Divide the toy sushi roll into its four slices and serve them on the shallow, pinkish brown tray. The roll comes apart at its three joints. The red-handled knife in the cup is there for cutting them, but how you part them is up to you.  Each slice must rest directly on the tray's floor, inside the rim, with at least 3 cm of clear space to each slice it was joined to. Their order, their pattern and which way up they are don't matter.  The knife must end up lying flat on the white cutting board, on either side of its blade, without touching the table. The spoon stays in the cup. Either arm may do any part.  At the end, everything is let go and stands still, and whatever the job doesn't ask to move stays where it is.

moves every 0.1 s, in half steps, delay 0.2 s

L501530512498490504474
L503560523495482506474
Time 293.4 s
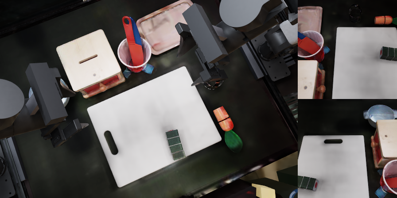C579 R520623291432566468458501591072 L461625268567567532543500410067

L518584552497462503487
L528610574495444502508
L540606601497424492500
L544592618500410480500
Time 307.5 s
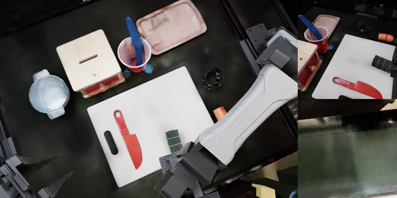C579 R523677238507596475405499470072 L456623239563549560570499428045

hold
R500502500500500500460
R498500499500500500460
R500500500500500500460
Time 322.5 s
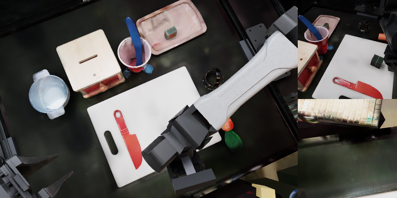C579 R524664240516584448403503475034 L456623239563549560570499428045

R500386612512582499490
R489412642509602495490
R481454669508618488490
R478480676508626488490
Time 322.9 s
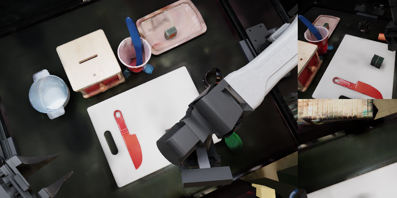C579 R527650253503587450400506504034 L456623239563549560570499428045

R485494671506624487490
R489496662505622489490
R494496655504618491490
R498498652504616491490
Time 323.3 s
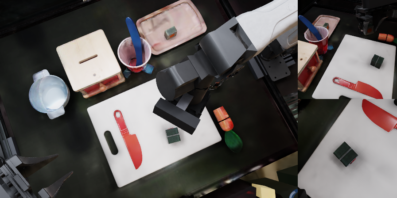C579 R524652284480591463428512569034 L456623239563549560570499428045

R499504653503614493490
R499512655505612494490
R499516659505612494490
R497518663507610494490
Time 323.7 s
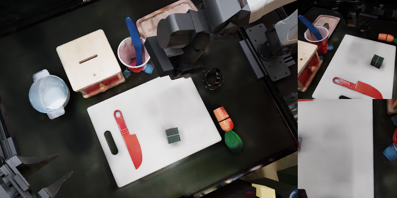C579 R525657310471594481481513597034 L456623239563549560570499428045

R498520666507610494490
R496522669508610493490
R501532669509608491490
R504538668508606488490
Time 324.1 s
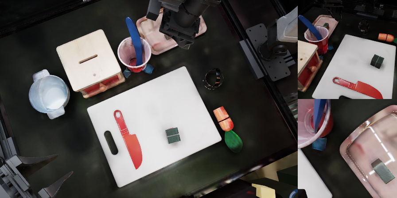C579 R524660334470595499532511594034 L456623239563549560570499428045

R503534646509596491490
R498528626511588494490
R493526589512566499490
R490528566511552500490
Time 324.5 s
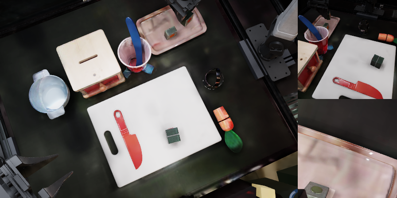C579 R528671357486598513576502565034 L456623239563549560570499428045

R482524545510532507490
R478520534509520509490
R485512524507512508490
R494510517505508504490
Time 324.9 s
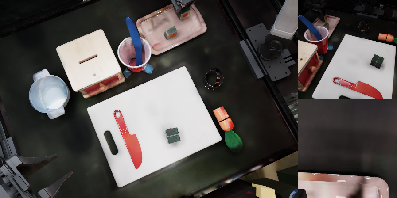C579 R525676364487597521587501550034 L456623239563549560570499428045

R501506513504506502490
R501502512
R504500511
R504500511
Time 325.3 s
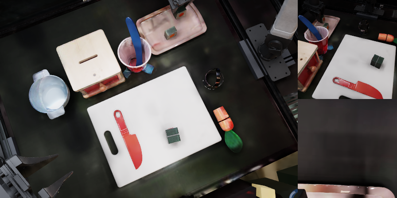C579 R524678365486596522588502548034 L456623239563549560570499428045

R504498511
R504498511
R502498510
R501498507
R500498504
hold
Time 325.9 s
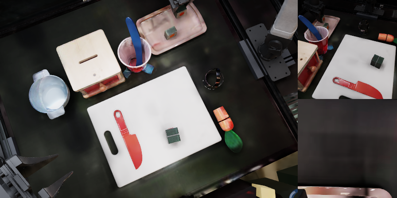C579 R525678366486596523588501547034 L456623239563549560570499428045

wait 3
R498498499500500500525
R498498499500500500525
R497498501500500500524
R497498501500500500505
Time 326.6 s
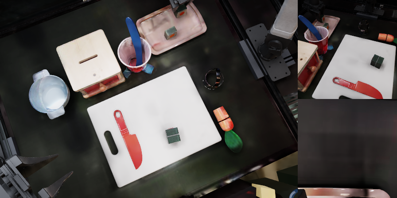C579 R525678366486596523589501546057 L456623239563549560570499428045

R482462507503498508500
R466428513509498515500
R469406497507492514500
R475390478506486511500
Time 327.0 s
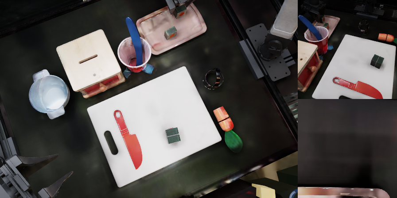C579 R525677366487597523589501546058 L456623239563549560570499428045

R490402443504468506500
R492422415501450503500
R490446395501426503500
R483460387500410504500
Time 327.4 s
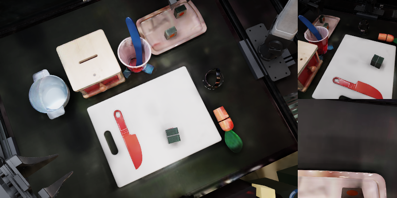C579 R525665359486597522583500555058 L456623239563549560570499428045

R481468380500400504500
R488478374499394502500
R495486373499392502500
R497486374499390502500
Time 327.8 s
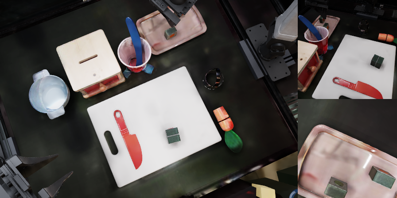C579 R521661341477596514550500587058 L456623239563549560570499428045

R495484373498390504500
R493482374498390504500
R488480374498392505500
R482478374498392505500
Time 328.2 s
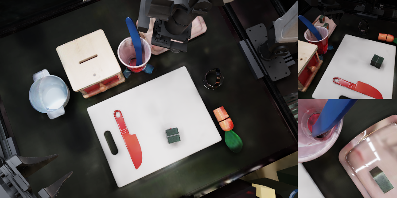C579 R520661319475597498491499600058 L456623239563549560570499428045

R478478372498392505500
R481484371498392504500
R484486370498392504500
R482486369498390505500
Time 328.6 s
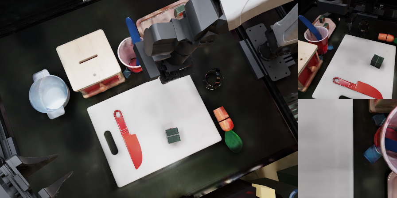C579 R518659301477596487447499585058 L456623239563549560570499428045

R484486370498390505500
R486488369498390505500
R487488373498392505500
R488486376496392505500
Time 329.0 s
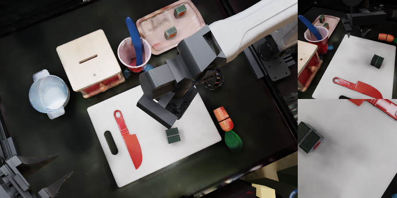C579 R516658282487597478411499546058 L456623239563549560570499428045

R491486397496400505500
R495488414496408505500
R502490442497428501500
R505492459496442500500
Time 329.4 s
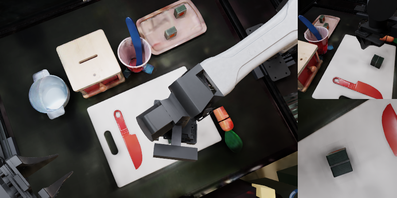C579 R516657266501597476400500496058 L456623239563549560570499428045

R504494471496462500500
R502494477495474502500
R502494477495484502500
R505494478496488500500
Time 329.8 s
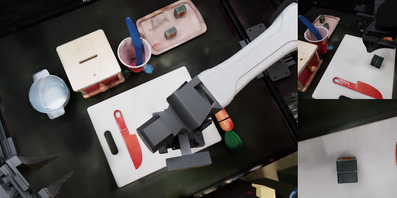C579 R516657264505597476402500481058 L456623239563549560570499428045

R505494478496490500500
R505494480496490500500
R506496483496492498500
R504498491
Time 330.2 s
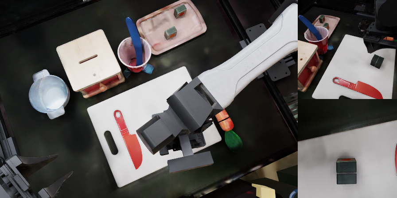C579 R516657262505597475403499477058 L456623239563549560570499428045

R502500496
hold
hold
hold
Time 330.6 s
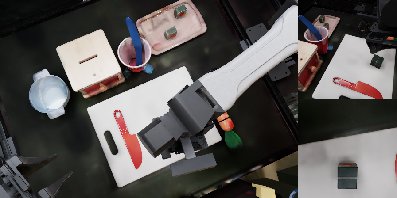C579 R516657261506596474403499475058 L456623239563549560570499428045

R513522486503498497512
R526546470505494494512
R530568458505498494507
R528580458505504494500
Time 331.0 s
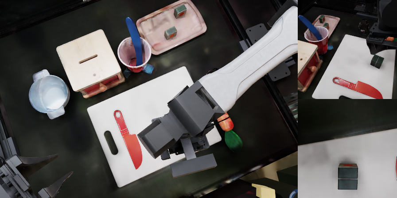C579 R517658259507596475404500473072 L456623239563549560570499428045

R525584474508510493500
R519582487507514494500
R509568495504514495500
R503556503503512499500
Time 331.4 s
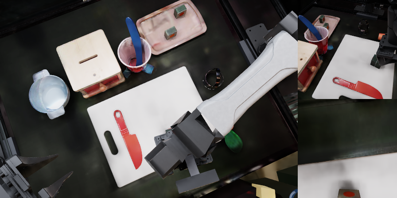C579 R519670250507596474404500472071 L456623239563549560570499428045

R501542507503510499500
R502532510503508499500
R506524511505506498500
R507522514505506498500
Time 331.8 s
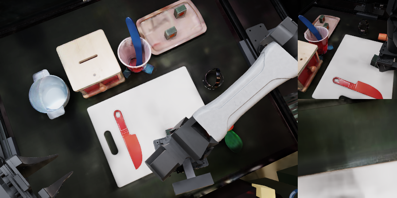C579 R518674248506596472404498474071 L456623239563549560570499428045

R509520515506506496500
R509520515506506496500
R509520515506506496500
R509518515505506498500
R507516514505504498500
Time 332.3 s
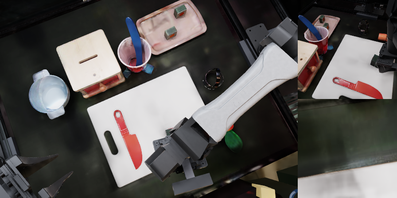C579 R518676248506596472403498474071 L456623239563549560570499428045

R504508511
R498500504
hold
hold
